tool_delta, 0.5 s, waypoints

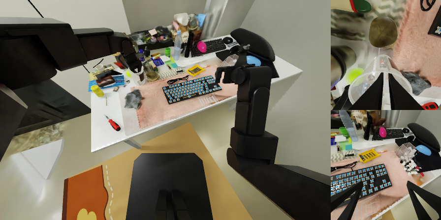R 303 301 384, 10 56 82, 99 -13 -3, 99. L -162 372 471, 12 99 5, 54 -2 -84, 11. Base. Camera 447, 0 86 50, 100 0 0

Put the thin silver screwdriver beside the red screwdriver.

R500500500 L478493431511507474500 B500500500
